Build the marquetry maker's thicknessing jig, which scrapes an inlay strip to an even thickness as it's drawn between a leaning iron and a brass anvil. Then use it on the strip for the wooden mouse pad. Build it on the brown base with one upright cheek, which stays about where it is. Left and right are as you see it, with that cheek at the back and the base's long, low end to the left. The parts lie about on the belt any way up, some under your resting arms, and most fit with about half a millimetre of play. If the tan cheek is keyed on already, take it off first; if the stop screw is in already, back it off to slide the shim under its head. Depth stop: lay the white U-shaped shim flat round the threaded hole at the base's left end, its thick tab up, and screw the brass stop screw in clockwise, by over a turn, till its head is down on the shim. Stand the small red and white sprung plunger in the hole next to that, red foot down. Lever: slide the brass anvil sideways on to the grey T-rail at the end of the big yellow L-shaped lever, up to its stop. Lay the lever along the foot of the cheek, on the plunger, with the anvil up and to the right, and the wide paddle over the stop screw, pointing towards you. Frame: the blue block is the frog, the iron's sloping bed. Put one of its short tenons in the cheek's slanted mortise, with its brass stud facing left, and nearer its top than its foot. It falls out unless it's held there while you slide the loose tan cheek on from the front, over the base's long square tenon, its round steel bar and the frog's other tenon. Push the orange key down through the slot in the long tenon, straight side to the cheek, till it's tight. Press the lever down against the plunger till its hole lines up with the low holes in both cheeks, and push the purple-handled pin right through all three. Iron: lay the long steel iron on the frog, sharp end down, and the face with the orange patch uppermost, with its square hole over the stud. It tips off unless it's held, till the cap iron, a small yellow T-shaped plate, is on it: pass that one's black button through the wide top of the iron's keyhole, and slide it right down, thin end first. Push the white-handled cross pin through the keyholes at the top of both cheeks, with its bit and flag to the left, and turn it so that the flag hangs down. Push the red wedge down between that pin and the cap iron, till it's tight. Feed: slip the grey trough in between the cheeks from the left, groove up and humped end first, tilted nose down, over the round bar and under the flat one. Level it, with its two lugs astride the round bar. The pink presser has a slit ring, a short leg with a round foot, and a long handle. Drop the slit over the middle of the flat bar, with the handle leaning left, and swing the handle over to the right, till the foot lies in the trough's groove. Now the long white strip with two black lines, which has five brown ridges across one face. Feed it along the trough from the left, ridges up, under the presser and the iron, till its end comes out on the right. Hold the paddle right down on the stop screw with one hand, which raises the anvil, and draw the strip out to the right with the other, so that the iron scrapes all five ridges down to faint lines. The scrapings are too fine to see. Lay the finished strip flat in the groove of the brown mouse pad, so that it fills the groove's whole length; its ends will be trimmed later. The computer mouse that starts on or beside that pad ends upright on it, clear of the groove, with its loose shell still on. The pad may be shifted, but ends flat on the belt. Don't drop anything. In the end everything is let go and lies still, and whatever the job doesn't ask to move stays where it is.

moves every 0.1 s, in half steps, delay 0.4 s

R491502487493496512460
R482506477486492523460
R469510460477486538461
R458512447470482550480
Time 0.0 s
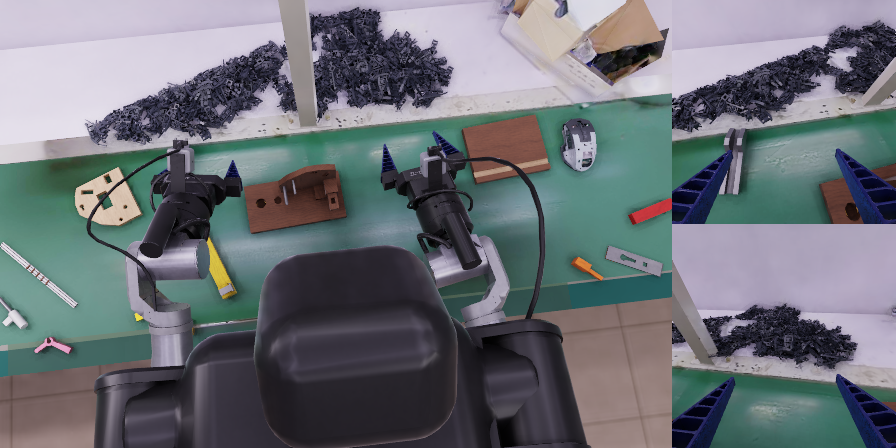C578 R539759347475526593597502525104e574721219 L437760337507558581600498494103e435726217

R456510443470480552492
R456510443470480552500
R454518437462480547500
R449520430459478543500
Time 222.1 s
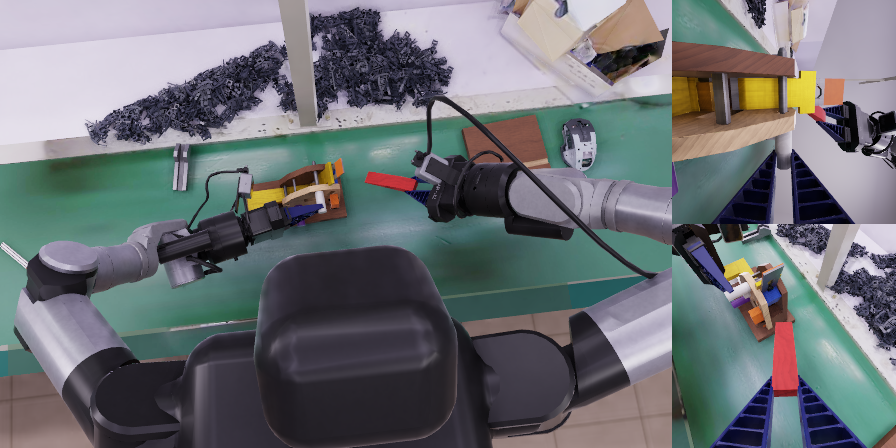C578 R536747318435572526537500593024e613645270 L495759312592513537512401504015e403694266

L500502500500500496490
hold
hold
hold
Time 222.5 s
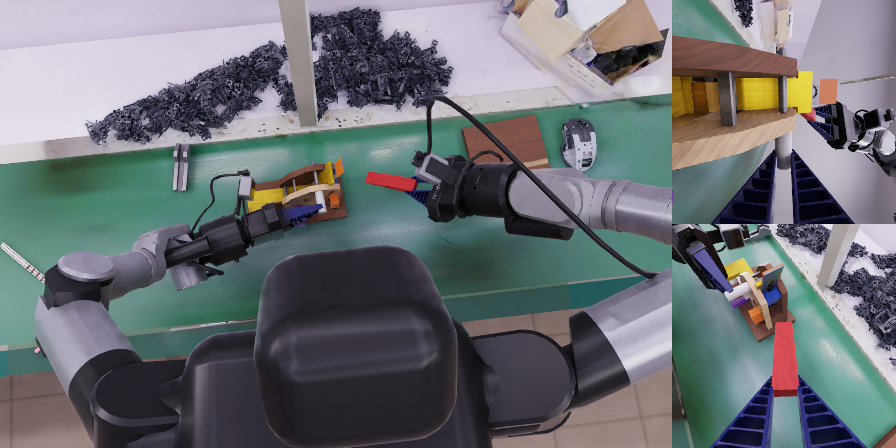C578 R536747318435572526537500593024e613645270 L495759312593503537502400502015e406700264

hold
hold
hold
R500494522504500500490
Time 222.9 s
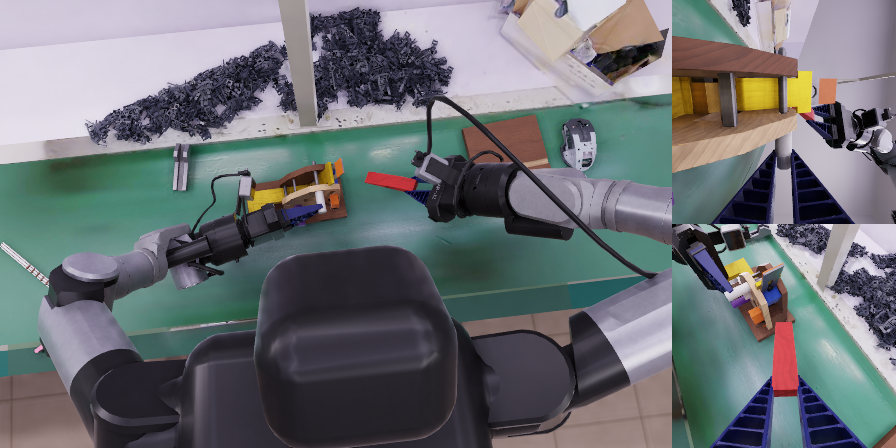C578 R536747318435572526537500593024e613646270 L495759312593501537501400502015e407701264

R503488542510500503490
R507476575518502505490
R509470595524506508490
R508468605525506510490
R509470601523506510490
R511468603526508508490
R511468603526506508490
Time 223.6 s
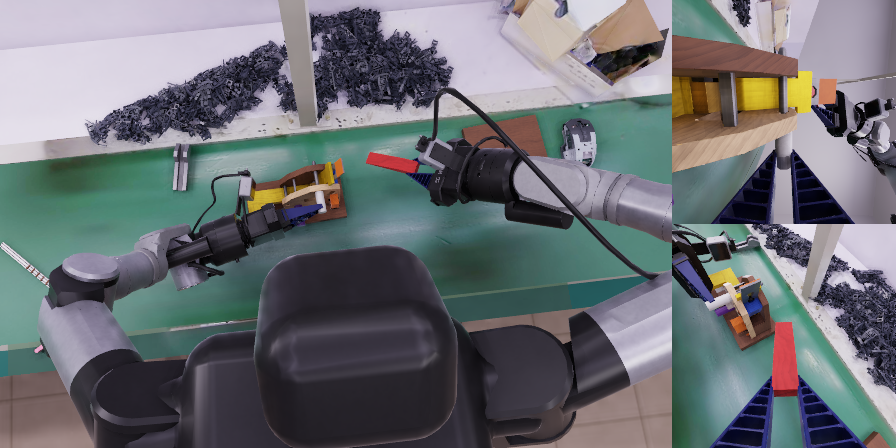C578 R536744329434567533538492592024e614649269 L495759312593501538501400502015e407701264

R511488597528516500490
R515508593533530492490
R485516541519522487490
R488514501506516478490
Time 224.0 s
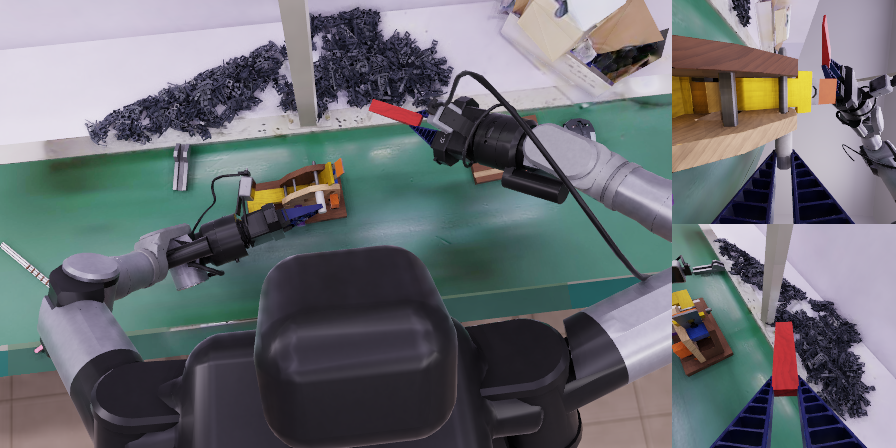C578 R538737350431555547542477588024e614657270 L495759312593501538501400502015e407701264

R491516487505522464490
R472478474491506455490
R441432456473482456490e442376528
R435412453467470460490e449384508
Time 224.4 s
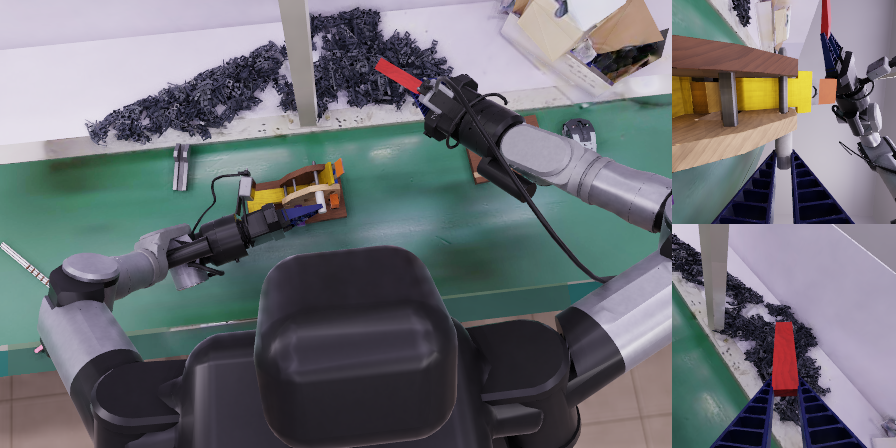C578 R540738365445550567554459574024e610659277 L495759312593501538501400502015e407701264

R417420426457462461490e437392510
R395438400446450466490e431410517
R377454377440440470490e424434527
R360466358434432475490e421464538
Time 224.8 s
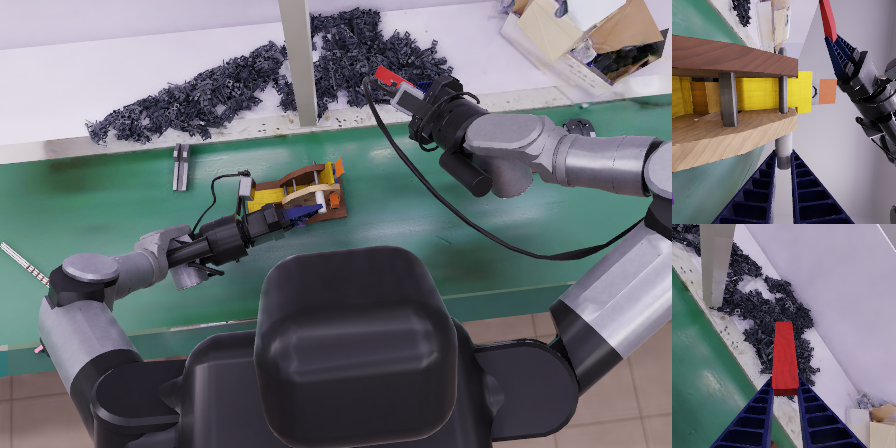C578 R537735361463566566545451574024e599642286 L495759312593501538501400502015e407701264

R345474342427426481490e414492550
R339488336426428475490e385512566
R343500340430434471490e352528574
R387510394454458469490e359528558
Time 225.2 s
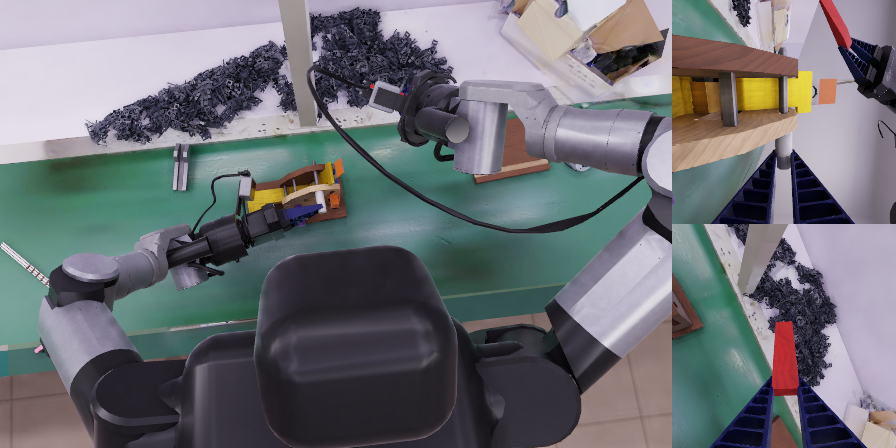C578 R530731354468582547527460588024e592634289 L495759312593501538501400502015e407701264

R452520466490490469476
R494522502504500474477
R494512502503498484477e461518509
R500506504503500490477e485520507
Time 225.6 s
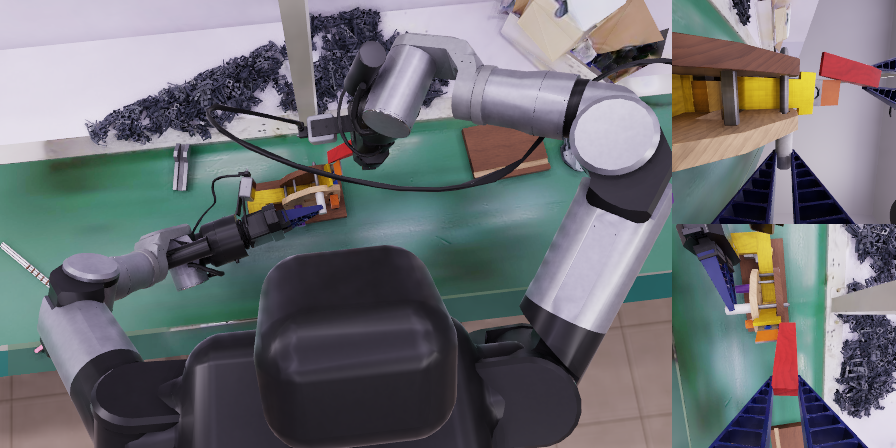C578 R508731330479598501487496599025e573635298 L495759312593501537501400502016e407702263

R494506498
R496502500
hold
hold
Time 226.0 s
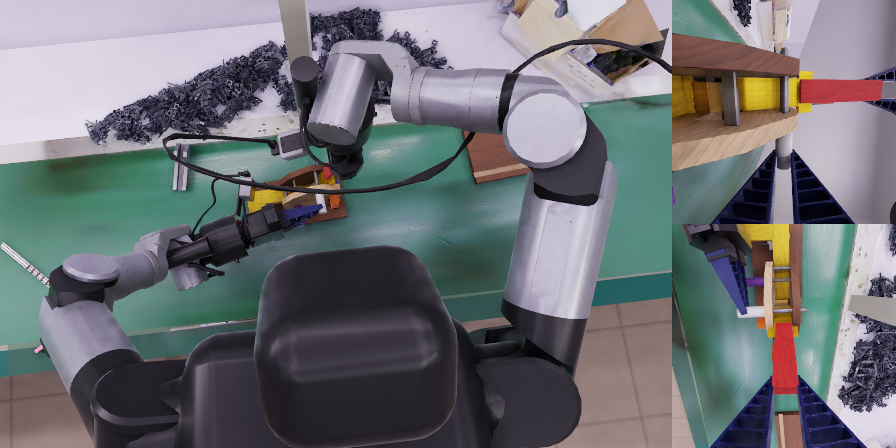C578 R505735328495600500485500599024e559638302 L495759312593501538501400503016e407702263

hold
R496506498
R494512498
R494518498
R496520500
R496520498
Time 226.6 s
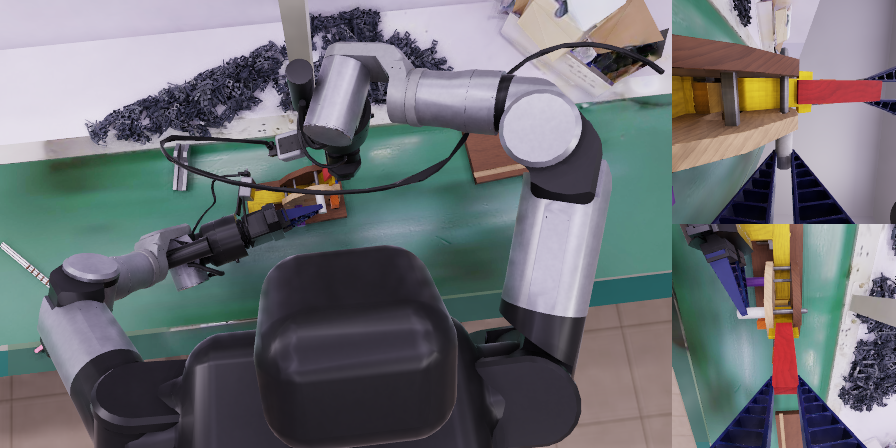C578 R504735327495600500485500599024e558639302 L495759312593502538501400502016e407702263

R494520500e502522504
R494520500500500502490e504524504
R494520498
R496512498
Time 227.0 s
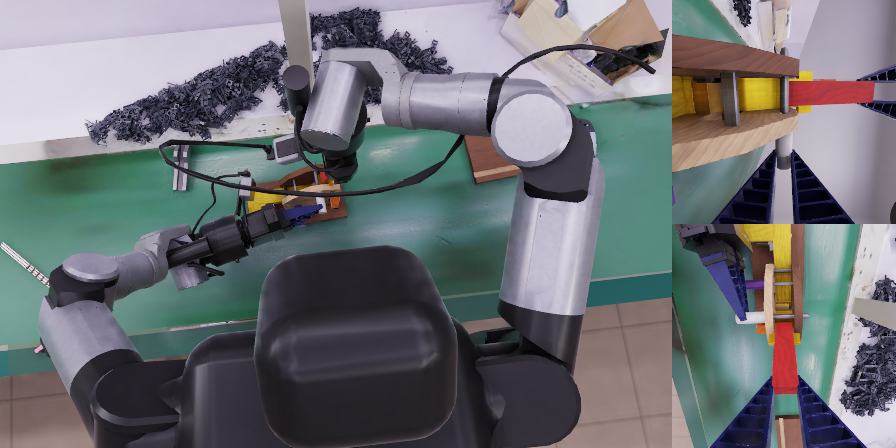C578 R503738327495600500485500599024e557641303 L495759312593502538501400502016e407702263

R496512498500500502490
R496516500
R500512498
R498512498
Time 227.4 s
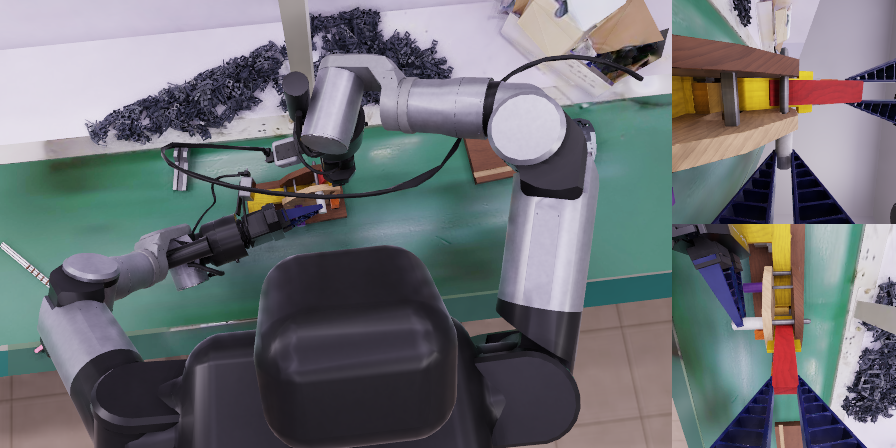C578 R502742327494600500485499599024e557645304 L495759312593502538501400502016e407702263

R498514500500500502490
R498514498
R498510500
R500508500
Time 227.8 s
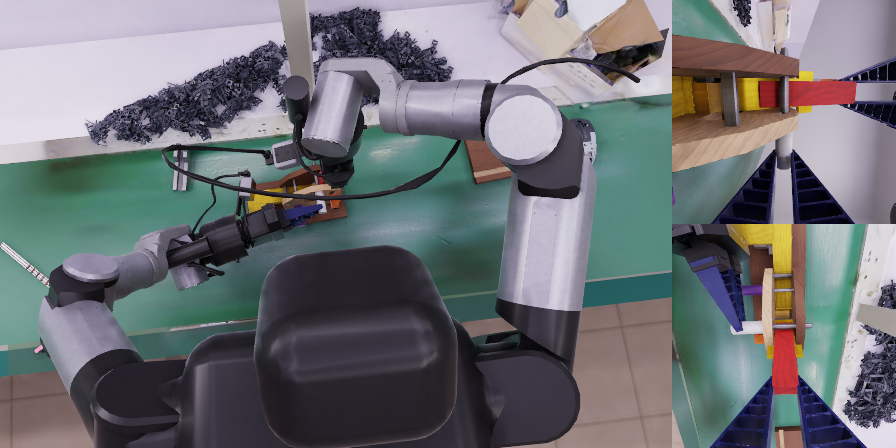C578 R501744327493600500485499599024e557646304 L495759312593502538501400502016e407702263

R500508500
R498508498
R498508498
R498510498e502516502
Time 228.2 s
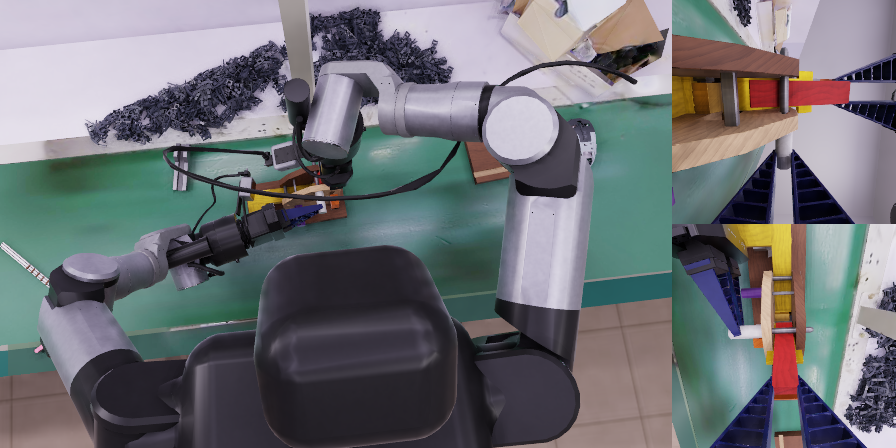C578 R500746327492600500485499599024e557647304 L495759312593502538501400502016e407702263

R498510498e502514502
R498508498
R500500500
hold
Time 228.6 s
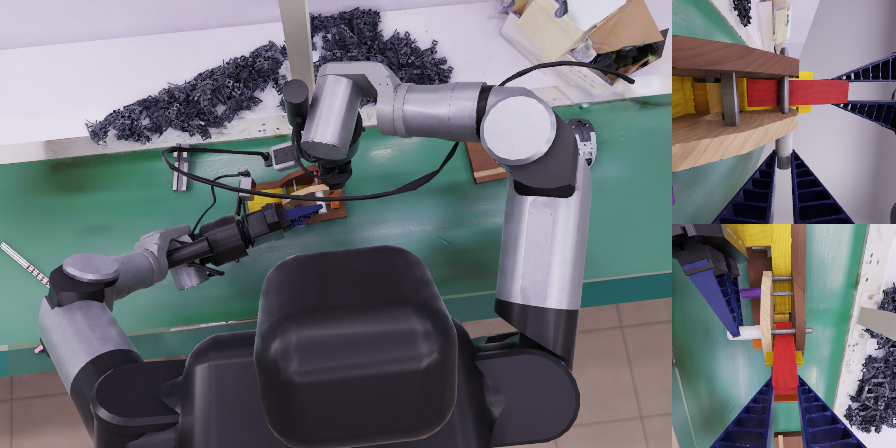C578 R500747327493600500485499599024e556648304 L495759312593502538501400502016e407702263

hold
hold
hold
R498506500
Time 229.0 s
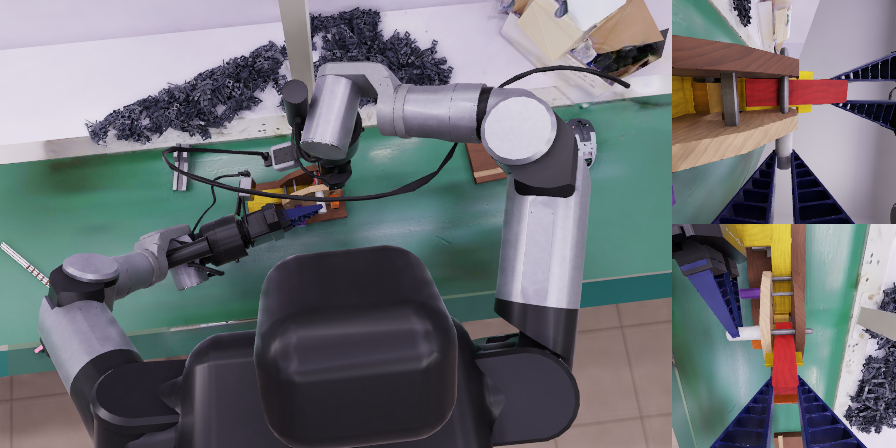C578 R500747327493600500485499599024e556649304 L495759312593502538501400502016e407701263

R494512500
R494514500
R496512498
R496508498
R498506498
R498506498
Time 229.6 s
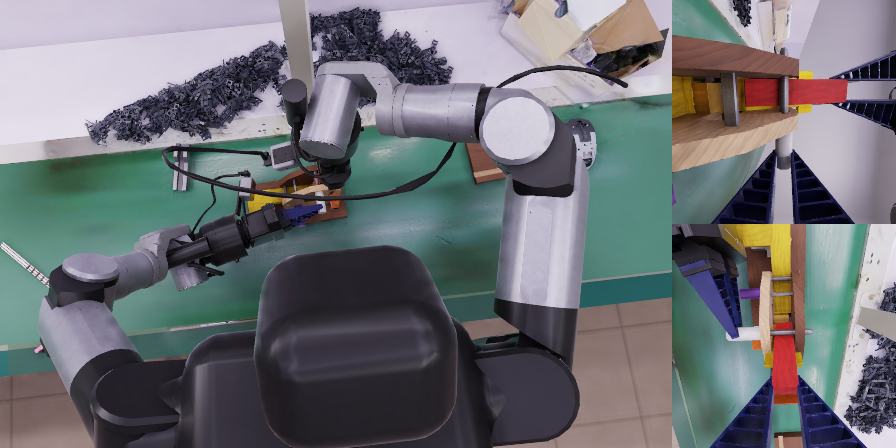C578 R500747327493600500485499599024e556649304 L495759312593502538501400502016e407701263

R498506498
R498506498
R498506498
R498506498
R498506498
R498506498
R498508498
R498508498
R498508498
R498506498
R498506498
R498506498
R500500500
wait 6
